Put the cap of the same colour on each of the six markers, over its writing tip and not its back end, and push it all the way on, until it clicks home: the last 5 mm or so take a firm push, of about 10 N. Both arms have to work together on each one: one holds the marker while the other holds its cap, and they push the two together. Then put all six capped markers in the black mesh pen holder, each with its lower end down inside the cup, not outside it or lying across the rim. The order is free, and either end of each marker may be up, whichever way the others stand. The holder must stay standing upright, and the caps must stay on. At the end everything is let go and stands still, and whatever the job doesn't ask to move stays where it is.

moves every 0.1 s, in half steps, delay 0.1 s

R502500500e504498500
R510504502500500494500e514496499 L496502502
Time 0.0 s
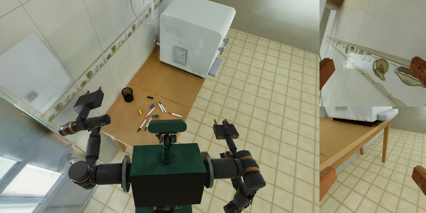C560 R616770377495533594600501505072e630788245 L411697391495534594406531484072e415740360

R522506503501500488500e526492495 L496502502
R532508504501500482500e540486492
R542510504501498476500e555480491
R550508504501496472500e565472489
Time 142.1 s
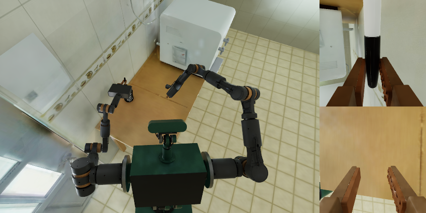C560 R520741408458591494544526586025e599654356 L442742442514522597401501514012e405784326

L498626494e487542425
L499620486e487536429
L499584486e492522452
L498536492e497508480
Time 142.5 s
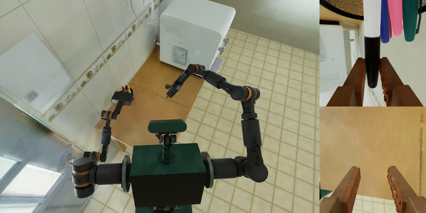C560 R520741408458591494544526586025e599654356 L442765440514523596401501514012e403791314

L498508498
hold
hold
hold
L500500500500498500515
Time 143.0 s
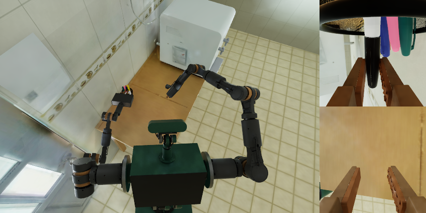C560 R520741408458591494544526586025e599654356 L442768440514523596401501514012e403792311

L500500500500498500515
L500500500500500500510
hold
hold
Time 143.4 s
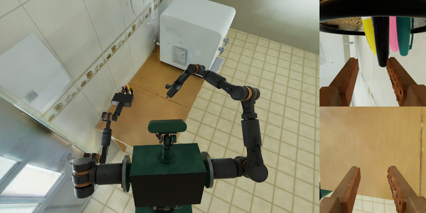C560 R520741408458591494544526586025e599654356 L441768440513523596401500513026e403792312

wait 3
L499460486
L497420470
L496406468
L498404468
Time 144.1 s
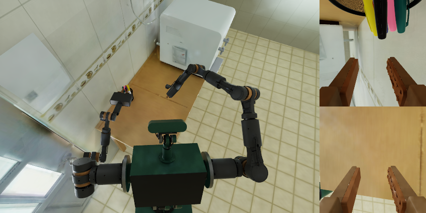C560 R520741408458591494544526586025e599654356 L441758436513524596401501513026e403790315

L496404468
L496400468
L468420456
L443432443
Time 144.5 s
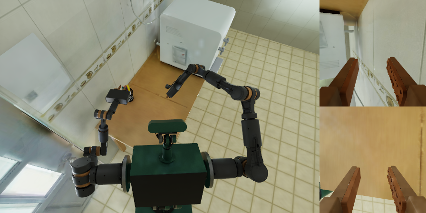C560 R520741408458591494544526586025e599654356 L439738428513524596401501514026e403785324

L458466466
L490492494
hold
hold
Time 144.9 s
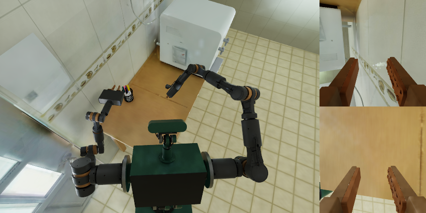C560 R520741408458591494544526586025e599654356 L432731422513522597401501513026e399783325

hold
hold
hold
hold
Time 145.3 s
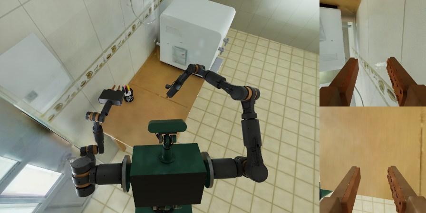C560 R520741408458591494544526586025e599654356 L432731422513522597401501513026e399783325

hold
hold
hold
hold
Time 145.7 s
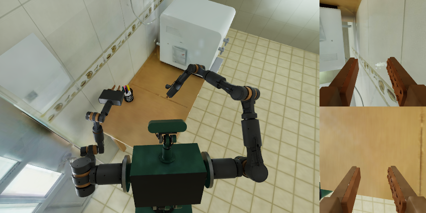C560 R520741408458591494544526586025e599654356 L432731422513522597401501513026e399783325

hold
hold
hold
hold
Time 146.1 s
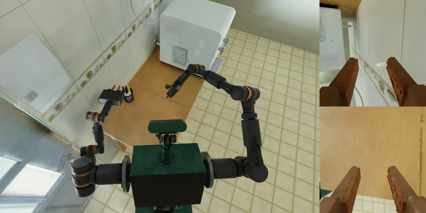C560 R520741408458591494544526586025e599654356 L432731422513522597401501513026e399783325

done
